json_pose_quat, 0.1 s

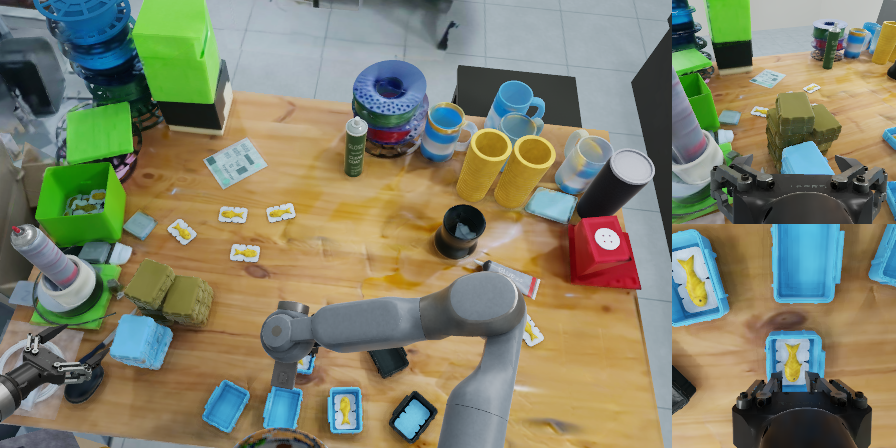R 365 50 37, 20 -2 -98, 8 100 0, 28. L 292 454 223, 75 -31 -59, -37 -93 2, 103. Camera 42 -43 1233, 48 3 -88, 10 -99 2
{"right": {"position": [0.365, 0.050, 0.037], "rotation": [0.103, 0.038, 0.994, -0.004], "gripper": 0.028}, "left": {"position": [0.292, 0.454, 0.223], "rotation": [0.094, 0.877, -0.163, 0.442], "gripper": 0.103}}

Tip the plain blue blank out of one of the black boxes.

{"right": {"position": [0.364, 0.050, 0.046], "rotation": [0.103, 0.037, 0.994, -0.003], "gripper": 0.029}}
